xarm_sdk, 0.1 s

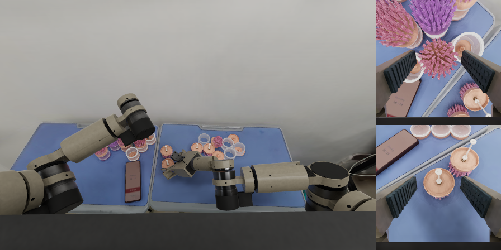R 389 72 47, 36 53 -77, 81 -58 -3, 63. L 492 204 59, 20 13 -97, 55 -83 0, 64. Base. Head 0 53. Camera 78 0 721, 60 -1 -80, -1 -100 0
right.set_servo_cartesian([389.2, 72.0, 47.0, -178.1, -39.9, 53.3])
right.set_gripper_position(708)
left.set_servo_cartesian([491.8, 204.3, 59.2, 180.0, -14.0, 33.6])
left.set_gripper_position(718)
base.move(0.0, 0.0, 0.0)
head.move(0.0, 52.6)

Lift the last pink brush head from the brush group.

right.set_servo_cartesian([389.1, 70.8, 57.0, -176.5, -39.4, 51.5])
right.set_gripper_position(785)
left.set_servo_cartesian([491.7, 205.1, 56.4, 180.0, -14.0, 33.6])
left.set_gripper_position(393)
base.move(0.0, -0.1, 0.0)
head.move(0.0, 52.5)
